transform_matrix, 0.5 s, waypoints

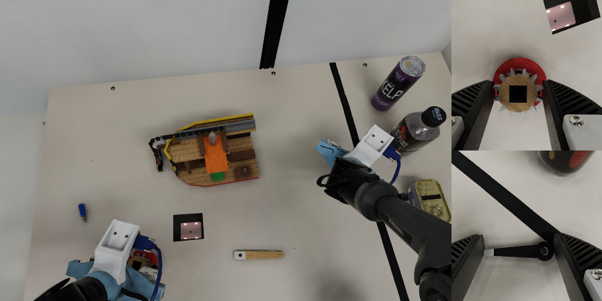R 344 -359 19, 38 -44 -81, -76 -65 0, 72. L 168 131 61, 26 -10 -96, -36 -93 0, 48. Camera 121 -39 710, 38 -4 -92, -11 -99 0
right matrix: 0.528 -0.759 0.380 0.344 -0.620 -0.651 -0.438 -0.359 0.580 -0.005 -0.815 0.019; gripper: 0.072
left matrix: 0.896 -0.361 0.260 0.168 -0.346 -0.933 -0.103 0.131 0.280 0.003 -0.960 0.061; gripper: 0.048

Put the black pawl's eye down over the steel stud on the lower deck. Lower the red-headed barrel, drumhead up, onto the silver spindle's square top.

right matrix: 0.668 -0.557 0.494 0.333 -0.457 -0.831 -0.318 -0.302 0.587 -0.013 -0.809 0.055; gripper: 0.031
left matrix: 0.895 -0.362 0.259 0.168 -0.347 -0.932 -0.104 0.131 0.279 0.003 -0.960 0.061; gripper: 0.004
